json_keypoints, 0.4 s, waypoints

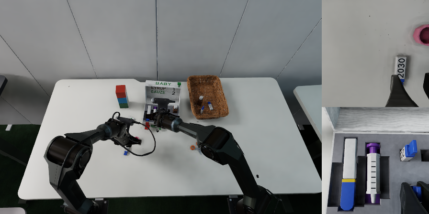R 438 12 72, 56 -5 -83, -10 -100 -1, 10. L 291 194 65, 13 -3 -99, -23 -97 0, 31. Camera -89 43 963, 55 -2 -84, -2 -100 1
{"right": {"points": [370.1, 17.2, 170.6, 439.0, 26.7, 71.7, 436.1, -3.5, 71.4]}, "left": {"points": [276.1, 197.9, 183.7, 285.4, 169.0, 64.8, 297.3, 219.0, 64.7]}}

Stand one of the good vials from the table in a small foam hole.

{"right": {"points": [370.0, 17.6, 169.9, 439.5, 31.7, 70.9, 435.2, -9.0, 70.6]}, "left": {"points": [276.0, 197.7, 183.7, 285.2, 168.6, 64.7, 297.4, 219.4, 64.7]}}
